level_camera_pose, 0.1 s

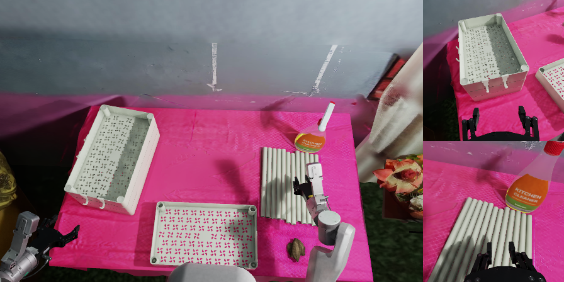R 319 1073 397, -5 60 80, 99 -10 14, 30. L -437 951 213, 29 59 75, 92 3 -38, 70. Camera 1177, 0 89 46, 100 0 0
R580768349495560580599490514030 L391738303529559575592503462070

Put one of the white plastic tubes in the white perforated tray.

R571771351505560580598482508023
